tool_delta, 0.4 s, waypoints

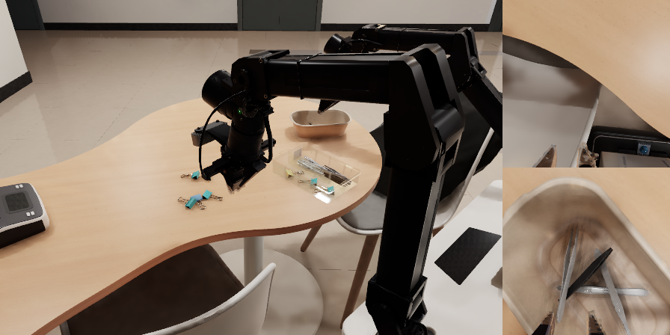R 219 480 1091, -42 90 9, 57 18 80, 21. L -31 423 599, -19 97 16, 71 2 70, 14. Camera 565, 0 53 85, 100 0 0

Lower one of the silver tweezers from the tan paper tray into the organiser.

R504497504503495500499 L503493502498501501501
